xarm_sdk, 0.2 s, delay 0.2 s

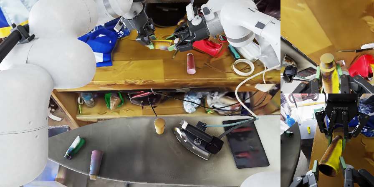R 692 -45 136, -9 89 -44, 99 10 0, 51. L 714 27 119, -14 -43 -89, 95 -31 0, 37. Camera -5 -9 845, 53 9 -84, 5 -100 -8
right.set_servo_cartesian([691.5, -45.4, 136.5, -179.4, -63.8, 95.4])
right.set_gripper_position(492)
left.set_servo_cartesian([713.8, 26.6, 119.0, -179.9, 27.2, 72.2])
left.set_gripper_position(360)

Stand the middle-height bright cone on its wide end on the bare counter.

right.set_servo_cartesian([691.0, -47.0, 137.4, -179.4, -63.7, 95.5])
right.set_gripper_position(681)
left.set_servo_cartesian([713.6, 26.6, 118.7, -179.8, 27.3, 72.1])
left.set_gripper_position(0)
